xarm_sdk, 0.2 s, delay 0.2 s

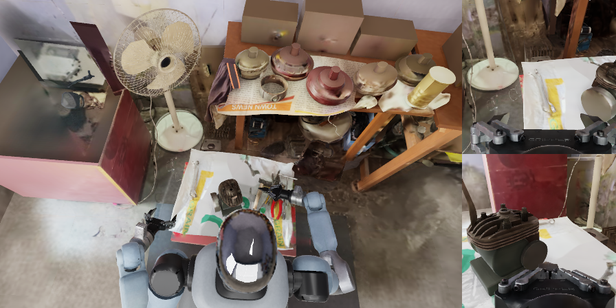R 481 -114 129, 34 85 -39, 93 -38 -1, 0. L 294 337 241, 78 -21 -59, -25 -97 3, 104. Camera -87 40 1472, 50 1 -87, 5 -100 2
right.set_servo_cartesian([480.7, -113.6, 129.2, -178.8, -67.1, 66.9])
right.set_gripper_position(0)
left.set_servo_cartesian([294.0, 337.0, 241.4, 177.4, -53.8, -12.2])
left.set_gripper_position(850)

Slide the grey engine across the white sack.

right.set_servo_cartesian([496.7, -75.4, 98.4, -178.9, -68.3, 72.8])
